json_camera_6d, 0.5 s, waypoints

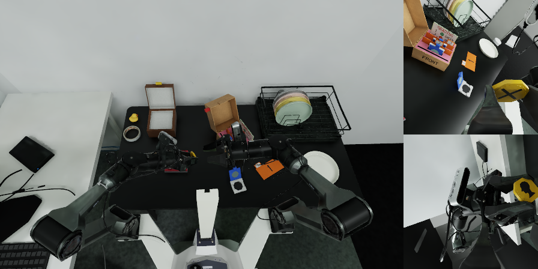R 22 63 754, -97 11 20, 22 72 66, 49. L -36 84 817, 84 -1 54, 52 32 -79, 38. Camera 1078, -1 -51 -86
{"right": {"position": [0.022, 0.063, 0.754], "rotation": [0.076, -0.686, 0.724, 0.217, 0.720, 0.659], "gripper": 0.049}, "left": {"position": [-0.036, 0.084, 0.817], "rotation": [0.169, -0.947, -0.272, 0.517, 0.320, -0.794], "gripper": 0.038}}

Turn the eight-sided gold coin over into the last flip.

{"right": {"position": [0.021, 0.063, 0.760], "rotation": [0.082, -0.675, 0.733, 0.219, 0.730, 0.648], "gripper": 0.050}, "left": {"position": [-0.028, 0.074, 0.779], "rotation": [0.180, -0.876, -0.447, 0.396, 0.480, -0.783], "gripper": 0.033}}
